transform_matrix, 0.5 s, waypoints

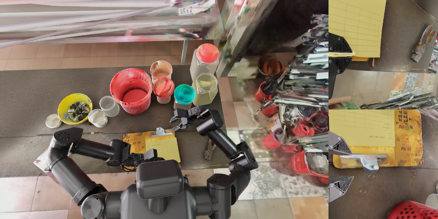R 405 -95 107, -4 58 -81, 100 8 1, 40. L 186 -32 42, -3 -72 -69, -98 -11 17, 8. Camera 62 -18 1208, 38 -2 -92, -5 -100 1
right matrix: -0.066 0.997 -0.040 0.405 0.810 0.077 0.581 -0.095 0.582 0.005 -0.813 0.107; gripper: 0.040
left matrix: 0.200 -0.979 -0.034 0.186 -0.683 -0.114 -0.722 -0.032 0.703 0.167 -0.691 0.042; gripper: 0.008

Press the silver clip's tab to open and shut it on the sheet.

right matrix: -0.088 0.994 -0.067 0.410 0.813 0.111 0.572 -0.085 0.576 -0.004 -0.818 0.107
left matrix: 0.204 -0.978 -0.039 0.182 -0.684 -0.114 -0.720 -0.032 0.700 0.174 -0.693 0.032; gripper: 0.000
